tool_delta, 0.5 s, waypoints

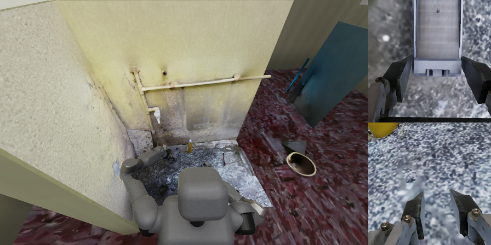R 206 1322 682, -11 64 76, 99 1 14, 32. L -112 1318 732, 32 92 24, 92 -24 -32, 56. Camera 1368, 1 72 70, 100 -1 0

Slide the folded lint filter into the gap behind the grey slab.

R491647483485498512501 L528508495517519444460
